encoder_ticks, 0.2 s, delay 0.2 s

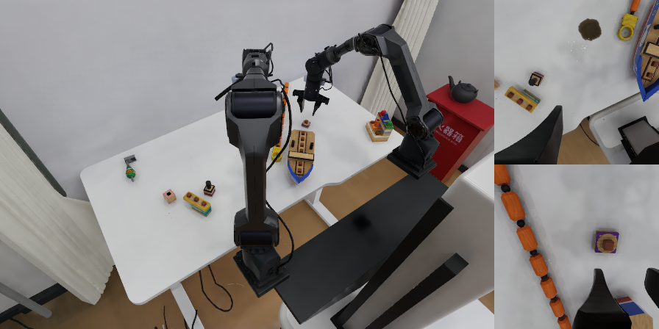R joints 5 134 -84 0 43 64, 415 -268 91, 0 0 -100, -86 -51 0, 44. L joints -34 99 -79 3 65 -10, 301 93 307, 10 -7 -99, -47 -88 1, 115. Camera -257 508 932, 53 -37 -77, -57 -82 0
2109,3573,1089,2051,2535,2781,44,1661,3172,1151,2079,2788,1939,115

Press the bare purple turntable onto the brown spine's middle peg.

2102,3604,1074,2051,2517,2803,43,1681,3151,1175,2070,2802,1953,115
